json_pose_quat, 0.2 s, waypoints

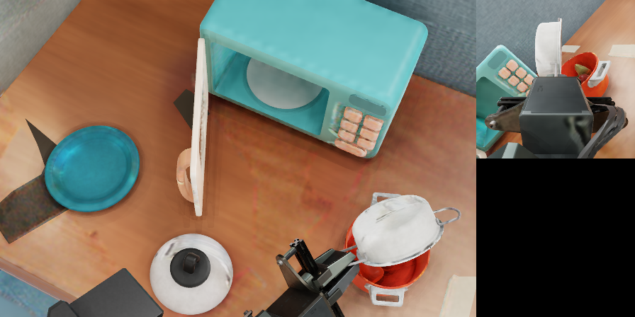R 307 -91 68, 95 -26 -18, -32 -70 -64, 2. Camera 82 -108 768, 36 20 -91, 49 -87 0
{"arm": {"position": [0.307, -0.091, 0.068], "rotation": [0.137, -0.679, 0.361, -0.624], "gripper": 0.002}}

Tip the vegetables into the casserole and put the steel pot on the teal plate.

{"arm": {"position": [0.308, -0.093, 0.069], "rotation": [0.141, -0.679, 0.360, -0.624], "gripper": 0.000}}
